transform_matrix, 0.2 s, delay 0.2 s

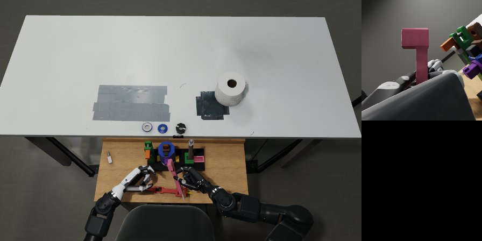R 342 1 128, 15 98 14, 78 -3 -63, 15, tips -18 96 192, -10 129 185, -19 101 133, -40 110 125, -61 122 120. L 330 84 102, -13 -82 55, 99 -14 2, 34, tips 61 91 162, 53 158 157, 50 112 118, 72 114 107, 94 120 97. Camera 77 -37 1145, 44 2 -90, 5 -100 0
right matrix: 0.610 0.777 0.154 0.342 -0.207 -0.031 0.978 0.001 0.765 -0.629 0.142 0.128; gripper: 0.015; thumb: -0.018 0.096 0.192; index: -0.010 0.129 0.185; middle: -0.019 0.101 0.133; ring: -0.040 0.110 0.125; little: -0.061 0.122 0.120
left matrix: -0.063 0.990 -0.127 0.330 -0.550 -0.140 -0.823 0.084 -0.833 0.018 0.553 0.102; gripper: 0.034; thumb: 0.061 0.091 0.162; index: 0.053 0.158 0.157; middle: 0.050 0.112 0.118; ring: 0.072 0.114 0.107; little: 0.094 0.120 0.097

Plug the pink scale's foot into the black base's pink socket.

right matrix: 0.605 0.781 0.155 0.342 -0.205 -0.035 0.978 0.000 0.769 -0.624 0.139 0.129; gripper: 0.000; index: -0.010 0.128 0.185
left matrix: -0.225 0.969 0.101 0.322 -0.650 -0.072 -0.756 0.059 -0.725 -0.236 0.647 0.093; gripper: 0.038
